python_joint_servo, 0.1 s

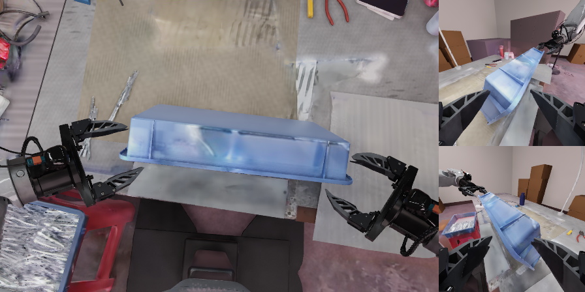R joints -110 27 41 -123 59 -54 8, 253 -221 255, 49 80 -35, 85 -52 0, 79. L joints 134 -61 -122 -126 -23 9 -68, 262 182 262, 46 -82 -35, -87 -49 0, 79. Camera 150 16 850, 23 0 -97, 10 -99 2
right.servo_j([-1.920, 0.471, 0.708, -2.154, 1.022, -0.939, 0.131])
right.gripper.move(0.079)
left.servo_j([2.340, -1.062, -2.126, -2.202, -0.398, 0.164, -1.181])
left.gripper.move(0.079)

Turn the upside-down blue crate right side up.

right.servo_j([-1.896, 0.536, 0.681, -2.192, 1.039, -0.979, 0.144])
left.servo_j([2.363, -1.064, -2.167, -2.246, -0.425, 0.185, -1.203])
